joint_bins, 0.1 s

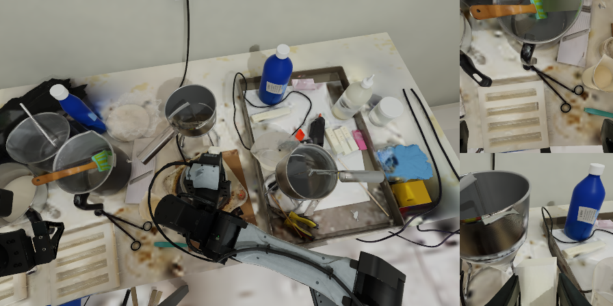R joints 57 114 87 -14 71 34, 391 -4 229, 93 -31 -21, -30 -95 7, 28. L joints 13 78 99 -84 7 12, 278 355 310, 46 -1 -89, -1 -100 1, 98. Camera 180 4 794, 35 -8 -93, -20 -98 1

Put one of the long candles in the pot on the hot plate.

128 129 127 128 128 129 0 128 128 128 128 128 128 255
